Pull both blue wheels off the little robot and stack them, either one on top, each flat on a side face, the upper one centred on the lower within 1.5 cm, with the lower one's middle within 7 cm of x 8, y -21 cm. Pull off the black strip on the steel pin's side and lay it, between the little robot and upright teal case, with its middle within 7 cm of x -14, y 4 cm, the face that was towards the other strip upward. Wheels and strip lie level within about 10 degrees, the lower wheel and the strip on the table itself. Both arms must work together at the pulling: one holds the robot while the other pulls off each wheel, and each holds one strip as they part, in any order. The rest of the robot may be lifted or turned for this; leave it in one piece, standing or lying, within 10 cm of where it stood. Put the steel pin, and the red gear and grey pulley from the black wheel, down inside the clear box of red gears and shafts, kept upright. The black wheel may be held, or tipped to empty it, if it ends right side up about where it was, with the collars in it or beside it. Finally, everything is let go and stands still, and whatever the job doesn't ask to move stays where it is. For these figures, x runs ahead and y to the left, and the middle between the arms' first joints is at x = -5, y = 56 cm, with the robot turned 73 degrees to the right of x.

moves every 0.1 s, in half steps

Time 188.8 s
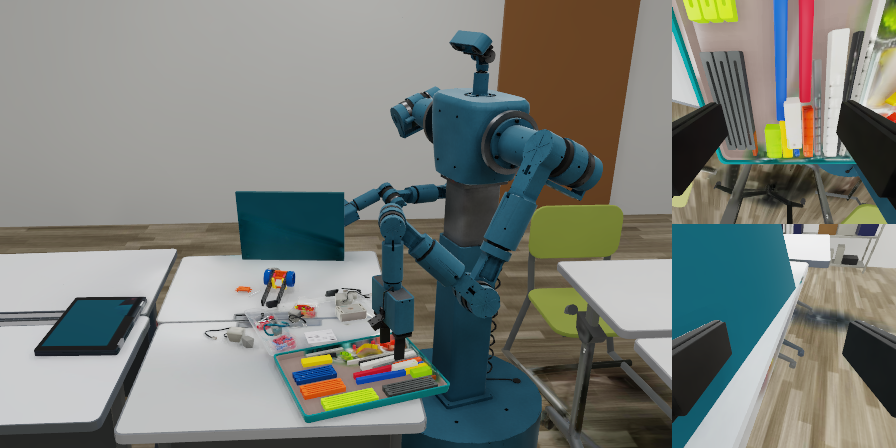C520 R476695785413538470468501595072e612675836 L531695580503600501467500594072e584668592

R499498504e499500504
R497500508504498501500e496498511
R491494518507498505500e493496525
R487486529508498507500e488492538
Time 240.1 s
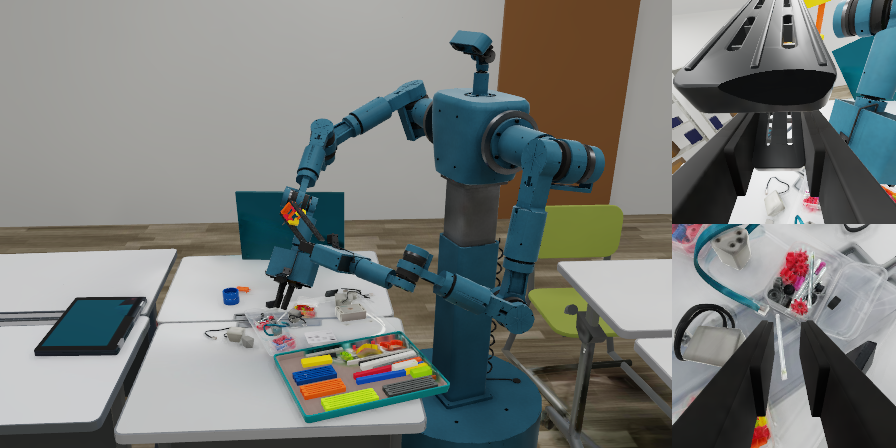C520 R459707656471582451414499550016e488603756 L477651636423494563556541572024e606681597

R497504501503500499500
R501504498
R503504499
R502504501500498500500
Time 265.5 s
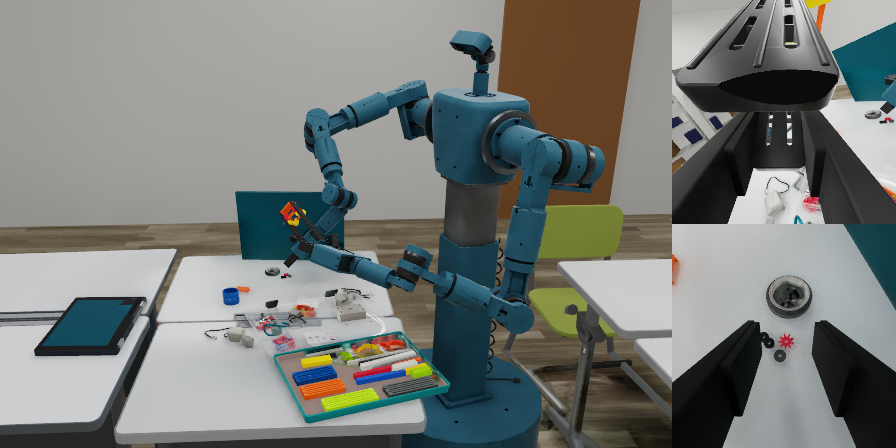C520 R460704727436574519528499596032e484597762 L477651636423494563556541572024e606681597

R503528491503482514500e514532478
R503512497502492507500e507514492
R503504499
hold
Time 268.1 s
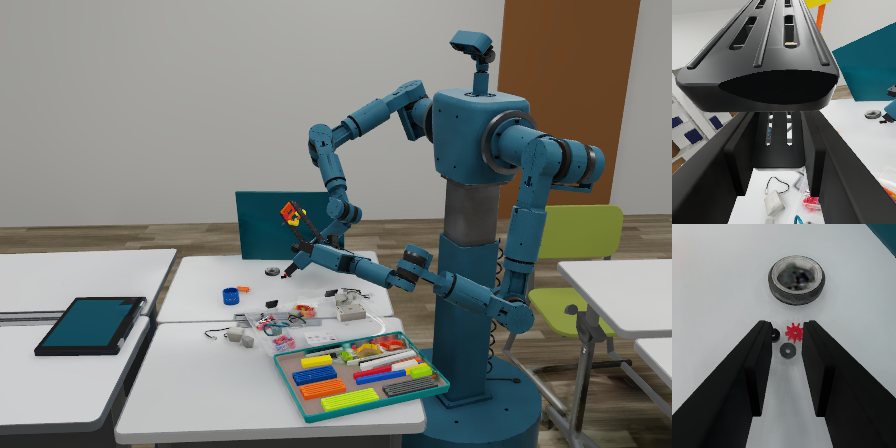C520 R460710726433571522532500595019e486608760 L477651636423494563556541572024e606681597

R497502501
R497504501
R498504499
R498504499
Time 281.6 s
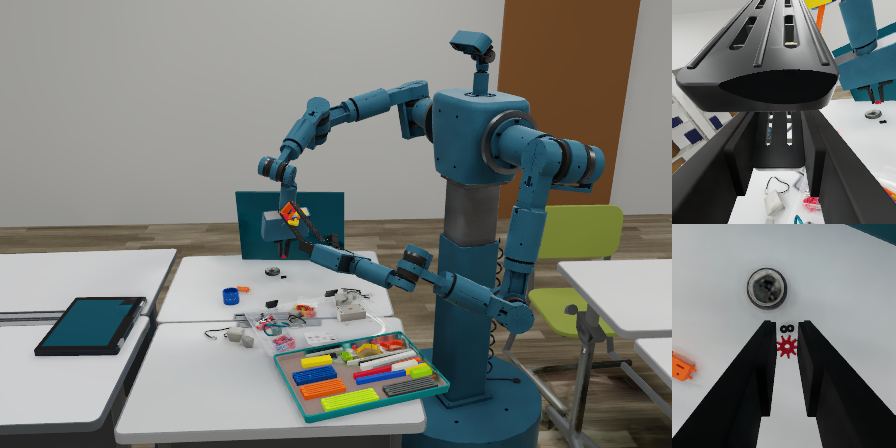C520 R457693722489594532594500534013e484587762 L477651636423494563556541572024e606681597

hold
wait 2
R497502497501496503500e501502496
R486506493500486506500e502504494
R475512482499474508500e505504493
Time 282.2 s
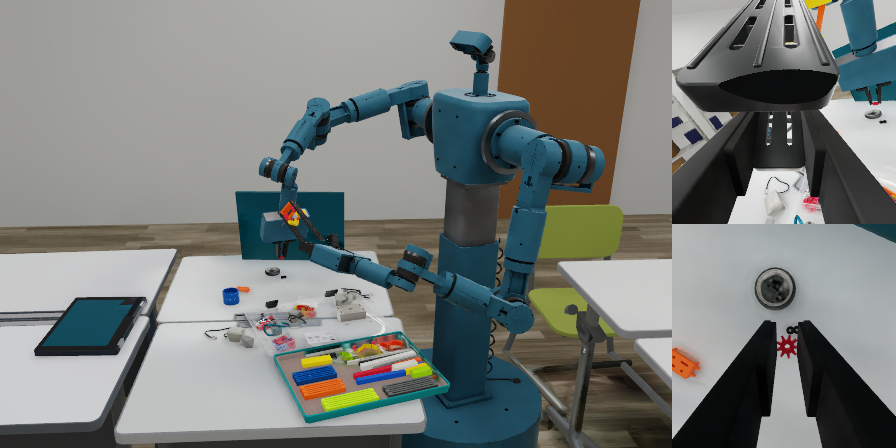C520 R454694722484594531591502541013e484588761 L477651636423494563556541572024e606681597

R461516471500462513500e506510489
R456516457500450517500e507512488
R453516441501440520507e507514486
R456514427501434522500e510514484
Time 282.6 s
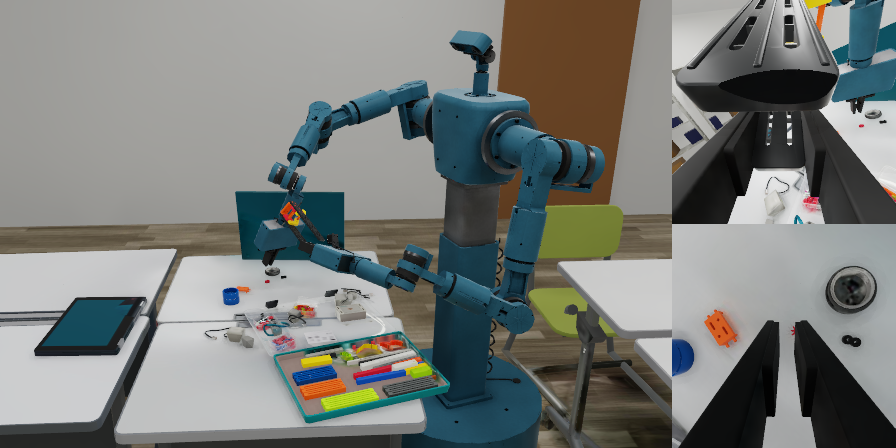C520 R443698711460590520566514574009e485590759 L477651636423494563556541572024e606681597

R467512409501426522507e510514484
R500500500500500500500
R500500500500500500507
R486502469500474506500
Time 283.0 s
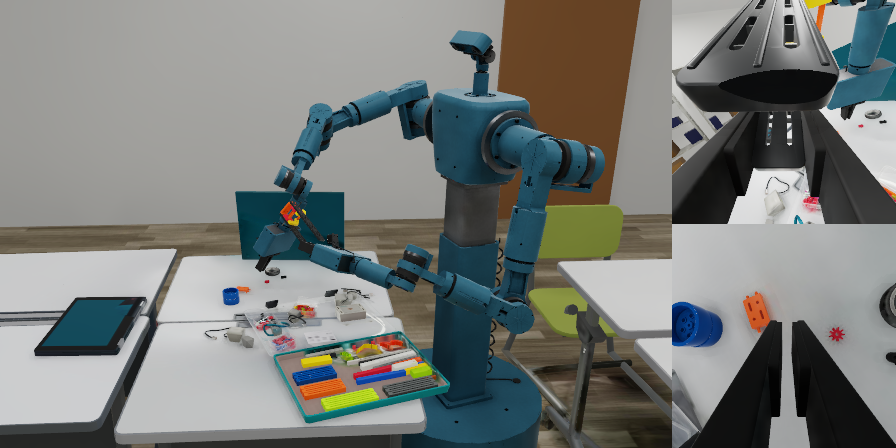C520 R440698704451587510549517586006e486591758 L477651636423494563556541572024e606681597

R499500491501492503507
hold
R501500498500500500507
hold
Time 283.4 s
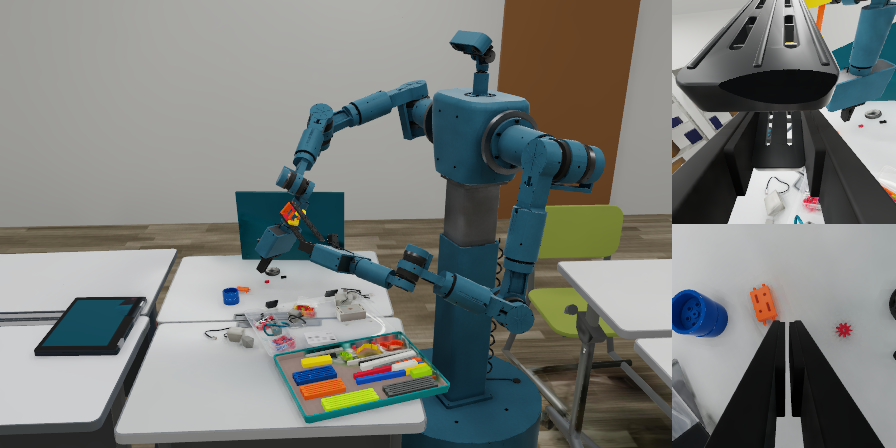C520 R440698703451587509547517587002e486591757 L477651636423494563556541572024e606681597

R500500500500500500507
hold
R500500500500500500507
hold
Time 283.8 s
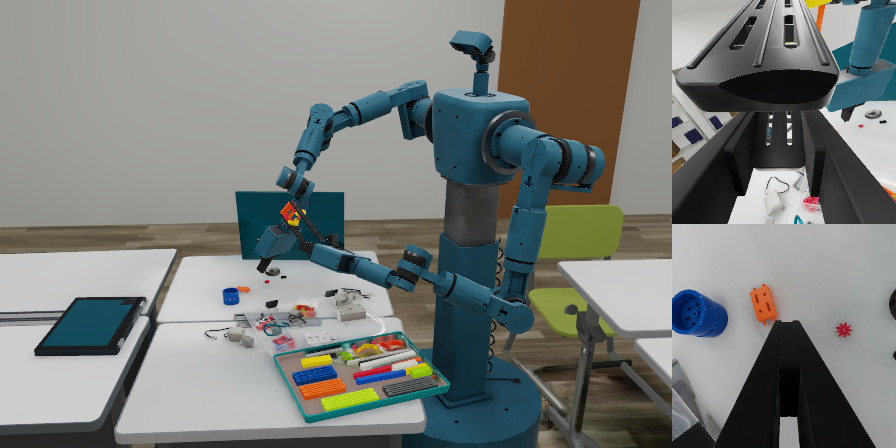C520 R440698703451587509547517587000e486591757 L477651636423494563556541572024e606681597

R503492510500500500532
R504484518500500500532
R502478524500500500520
R502476529
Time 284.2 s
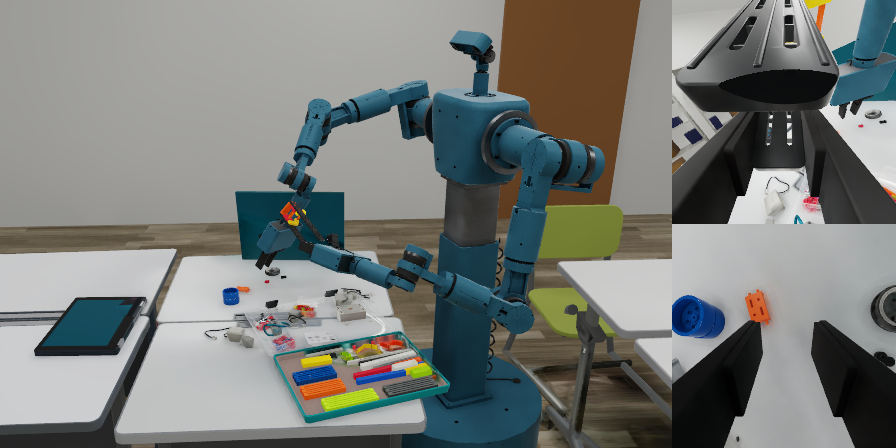C520 R441695706451587509546517587032e485587760 L477651636423494563556541572024e606681597

R501478526
R502480524
R500488513
R499496504
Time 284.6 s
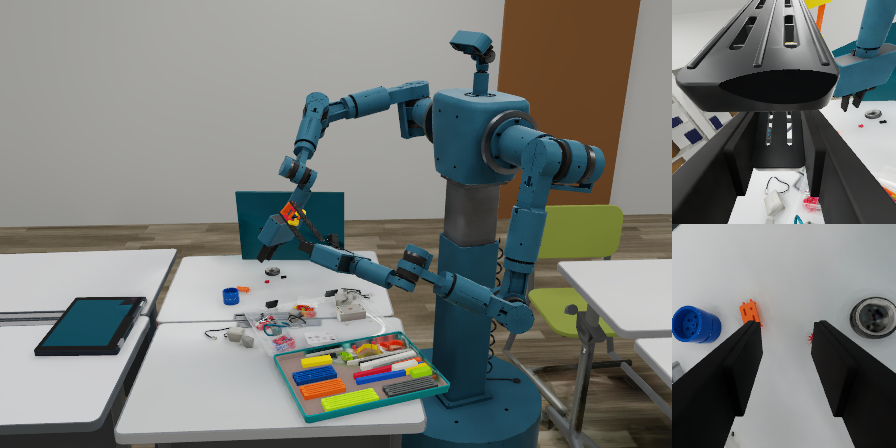C520 R442692710451587509546517587032e483584764 L477651636423494563556541572024e606681597

hold
hold
R500508506503498503500e501508496
R501530520514490509500e504530489
R507552528527480514500e508556477
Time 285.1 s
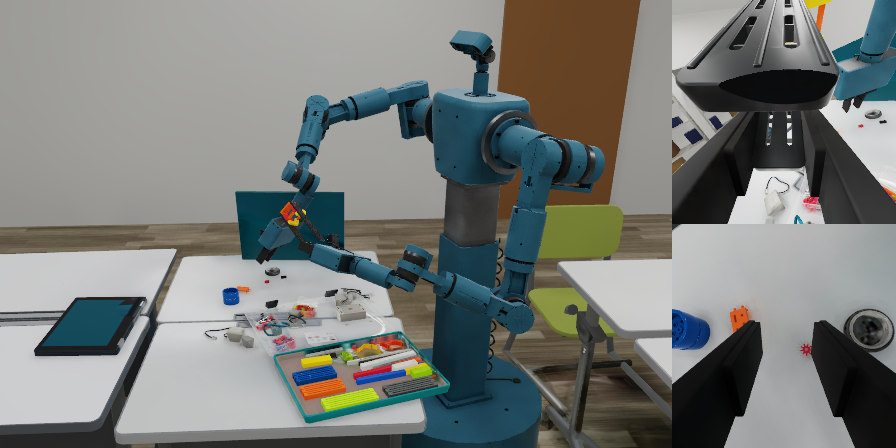C520 R441696714446583513542513590032e483588763 L477651636423494563556541572024e606681597

R513562524529474519500e515572471
R515558512527472520500e516572474
R515544501521476518500e516564478
R512526496511484510500e511538487
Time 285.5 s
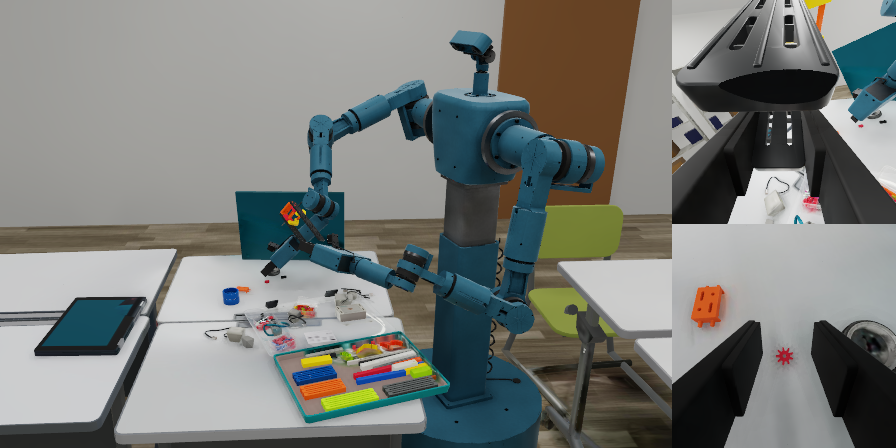C520 R443706716432571516523501597032e486601758 L477651636423494563556541572024e606681597

R509512499503494503500e504514495
R503504499
hold
hold
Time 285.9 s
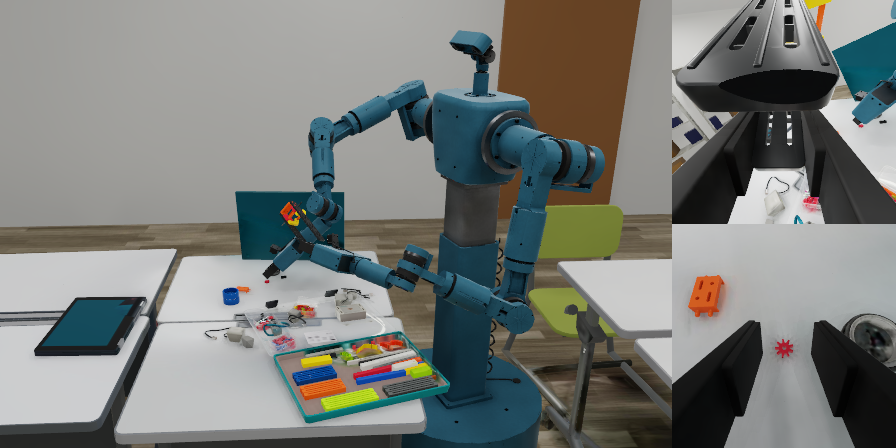C520 R444707716431571515522500598032e487602757 L477651636423494563556541572024e606681597

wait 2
R500502500500500500495
R497504501500500500495
R497502501500500500494
R497504501500500500495
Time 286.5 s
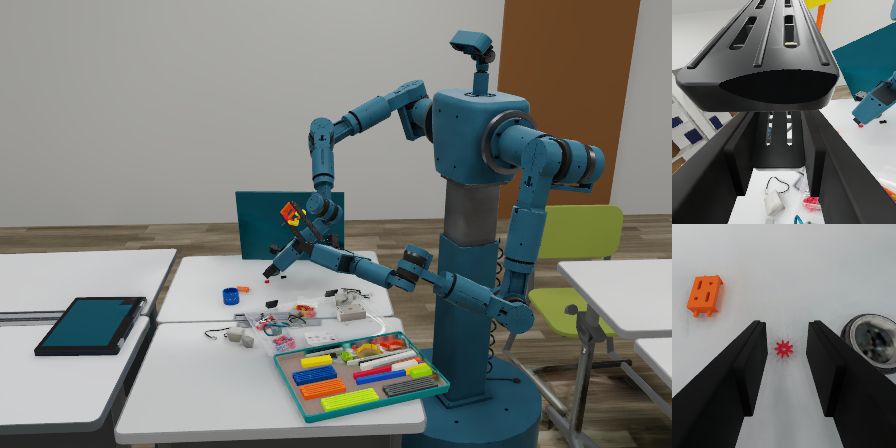C520 R444707716431571516522500598024e487603757 L477651636423494563556541572024e606681597

R498504499
R500504500
R498504499
R497504501e497514509
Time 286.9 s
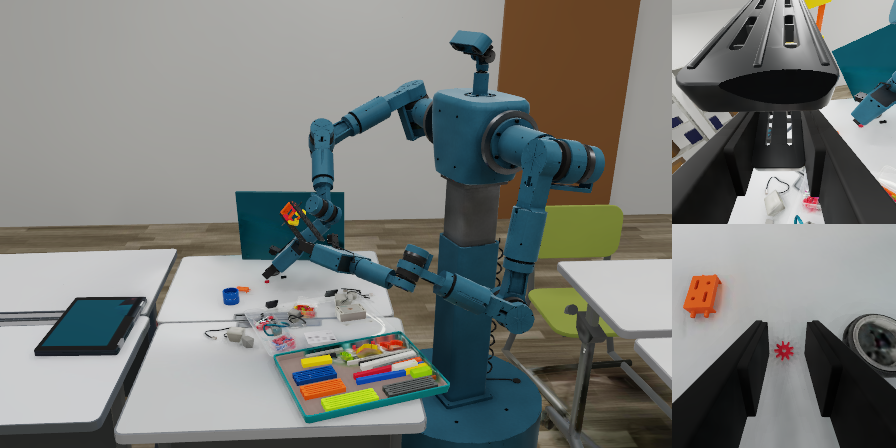C520 R443708715431570515522500598023e487603757 L477651636423494563556541572024e606681597

R497504501e497514509
R500506500
R500504500
R500504500
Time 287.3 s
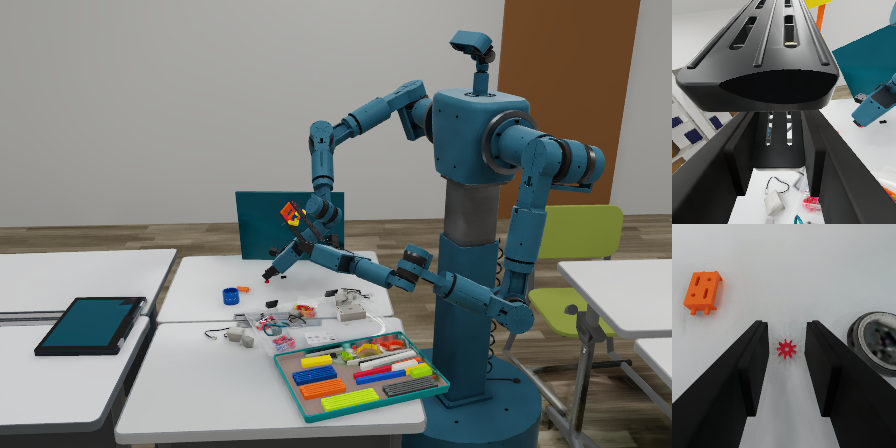C520 R443709715431571515522500598023e487605758 L477651636423494563556541572024e606681597

R497504501
R497504501
R498504499
R498504499
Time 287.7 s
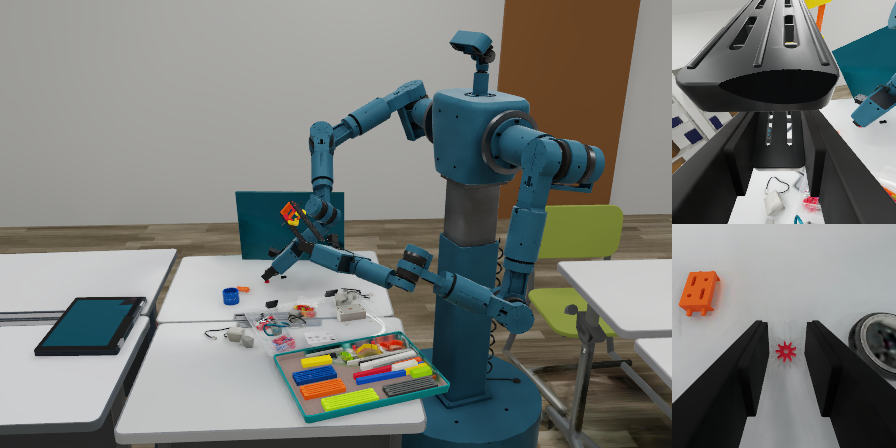C520 R443709716431570515522500598023e487606758 L477651636423494563556541572024e606681597

R497506501
R498504499
R500504500
R497504501
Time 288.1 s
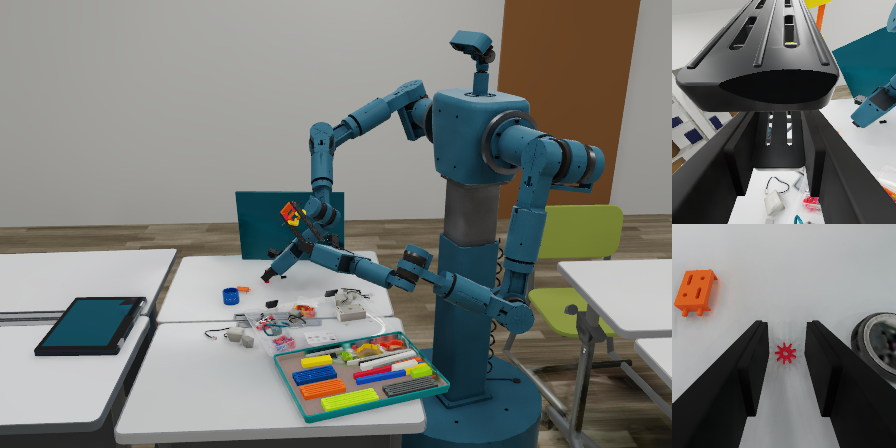C520 R442710716431570516522500598023e487606758 L477651636423494563556541572024e606681597

R497504501
R498504499
R498504499
R500504500
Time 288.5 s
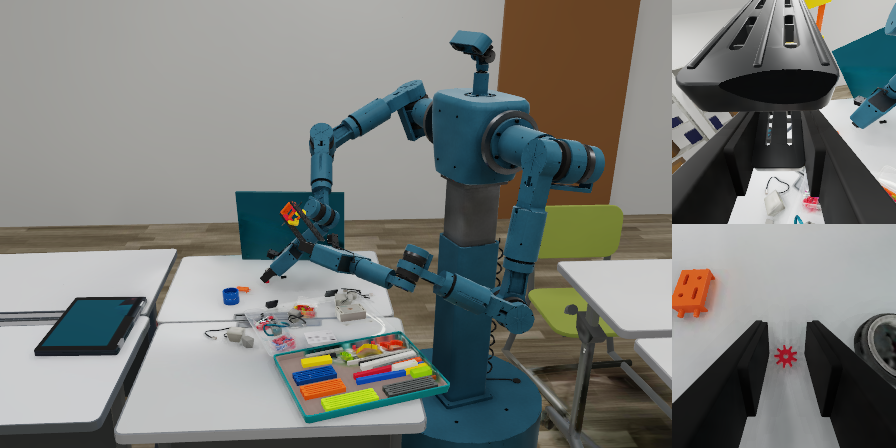C520 R441711716431570516522500598023e487607758 L477651636423494563556541572024e606681597

R499504502
R499506502
R500506500
R500504500
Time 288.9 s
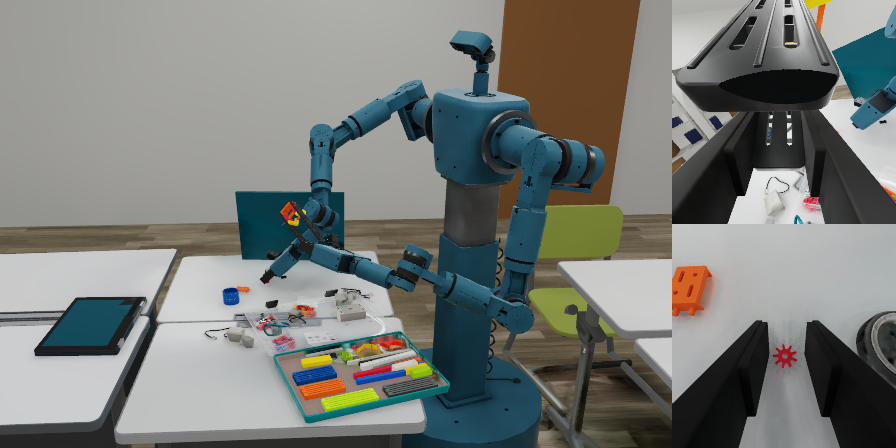C520 R441712716431570516522500597023e487608758 L477651636423494563556541572024e606681597

R500504500
R501506498
R502506501
R500500500
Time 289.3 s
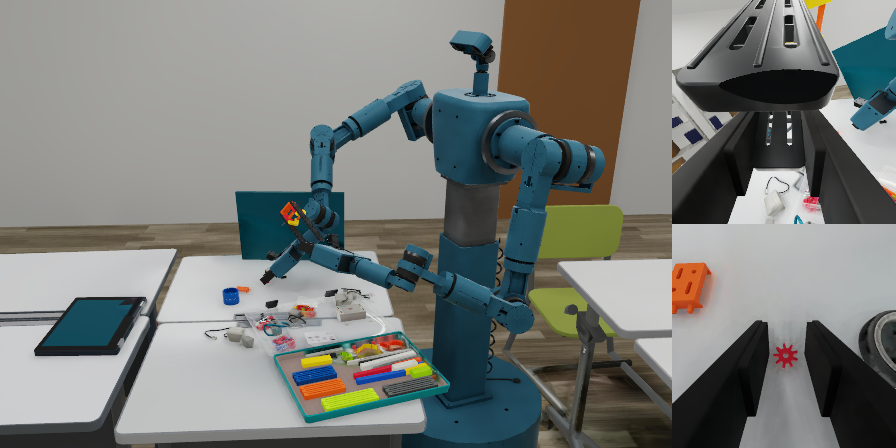C520 R441712716431570516522500598023e487608758 L477651636423494563556541572024e606681597

R500500500
R502500501
R502498501
hold
R499500502500500500495
R500500500500500500495
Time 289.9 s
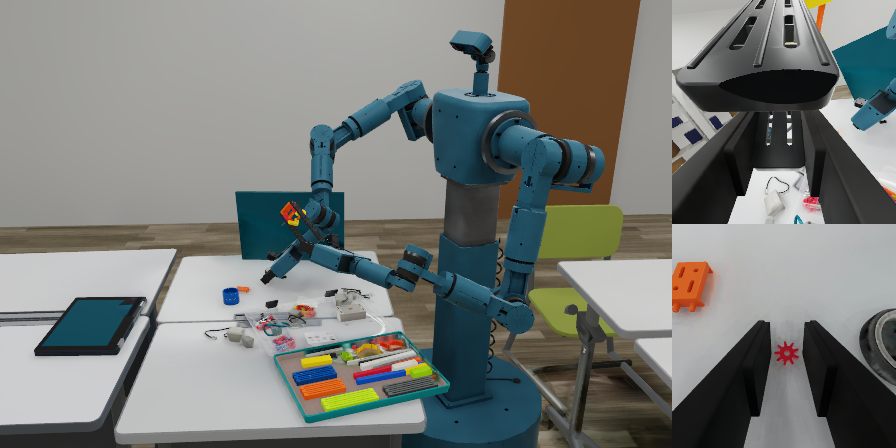C520 R442712716431570515521500598020e487608758 L477651636423494563556541572024e606681597

R500500500500500500494
R500500500500500500494
R500500500500500500494
R500500500500500500495
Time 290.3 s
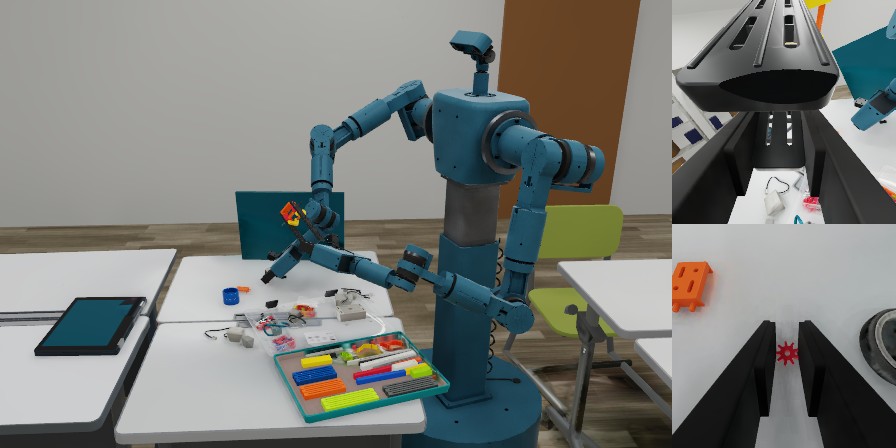C520 R442712716431570515521500598014e487608758 L477651636423494563556541572024e606681597

R500500500500500500495
R500500500500500500495
R500500500500500500507
R500492500
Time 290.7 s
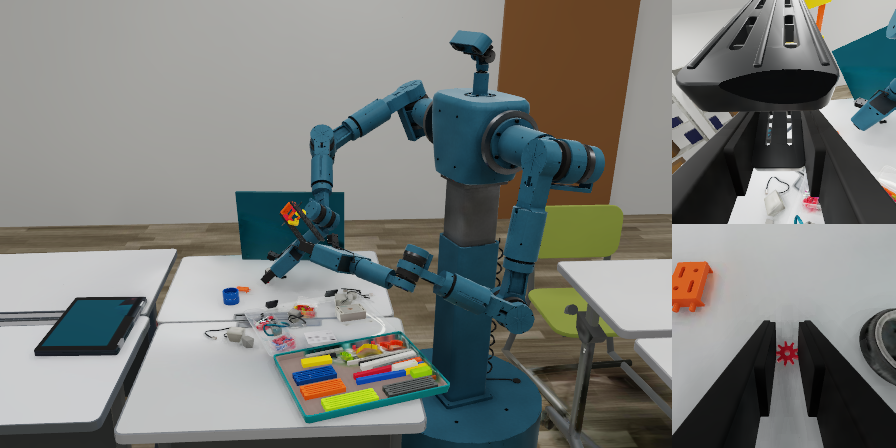C520 R442712715431570515521500598014e487608758 L477651636423494563556541572024e606681597

R500486500
R500462494
R501440485
R501418467
